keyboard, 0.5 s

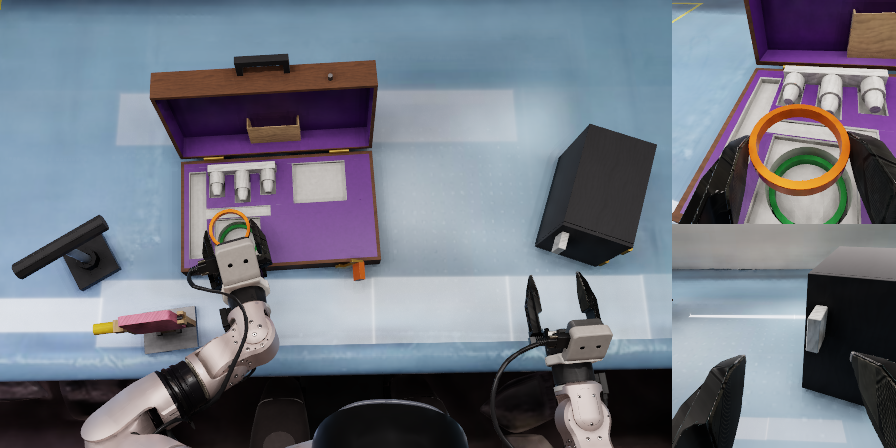R 293 843 152, -6 8 99, 100 0 6, 59. L -149 876 229, -28 37 88, 96 4 29, 57. Camera 940, 0 96 27, 100 0 0

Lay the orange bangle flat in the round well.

L> d4 f11 s4 i1 q1 l1 x41
